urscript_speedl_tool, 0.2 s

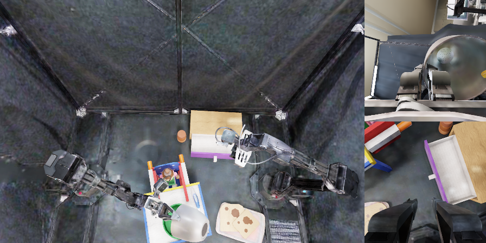R 216 982 321, -34 93 13, 38 1 92, 19. L -16 929 59, 85 -42 -32, 39 91 -16, 5. Camera 1260, 0 90 43, 100 0 0

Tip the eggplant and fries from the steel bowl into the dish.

speedl(in_tool([0.000, 0.000, 0.000, 0.00, 0.00, 0.00]), a=5) # right
rq_move(181) # right
speedl(in_tool([0.001, 0.014, 0.053, -0.27, -0.01, -0.02]), a=5) # left
rq_move(255) # left
